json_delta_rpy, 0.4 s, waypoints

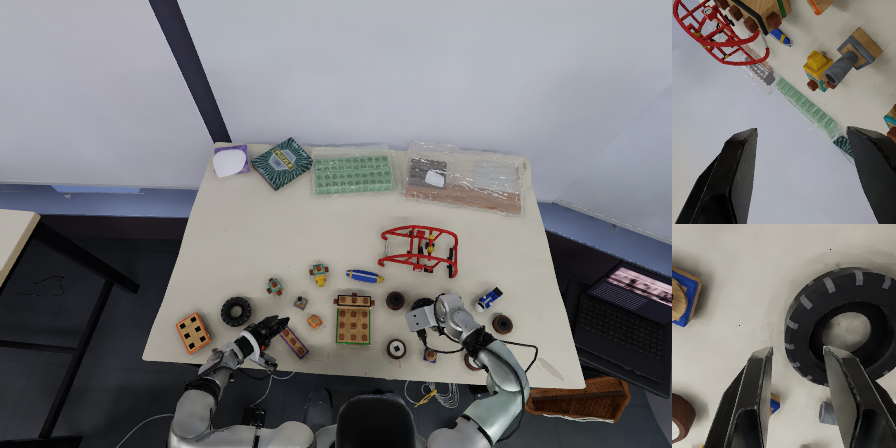R 305 -193 42, 2 2 -100, 96 26 2, 29. L 280 216 109, 69 -63 -37, 22 66 -72, 50. Camera 71 60 1021, 48 2 -88, 4 -100 0

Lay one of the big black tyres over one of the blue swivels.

{"right": {"position": {"x": -0.7, "y": -0.3, "z": -15.6}, "rotation": {"roll": -0.4, "pitch": 0.0, "yaw": 0.3}}, "left": {"position": {"x": -0.1, "y": -0.3, "z": -0.2}, "rotation": {"roll": -0.1, "pitch": 0.1, "yaw": 0.0}, "grip": 0.63}}
